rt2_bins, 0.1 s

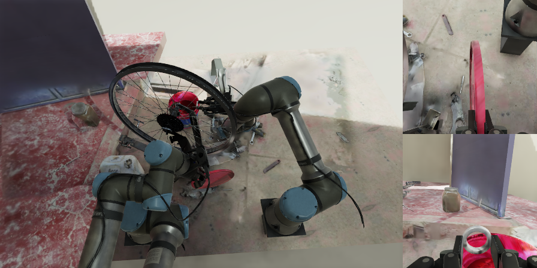R 598 31 244, 24 97 -4, 97 -24 8, 34. L 133 30 385, 8 -47 -88, -99 -17 0, 10. Camera -198 44 1245, 52 -1 -85, -6 -100 -2

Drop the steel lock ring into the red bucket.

0 136 142 121 129 130 129 254 128 128 128 128 128 128 254
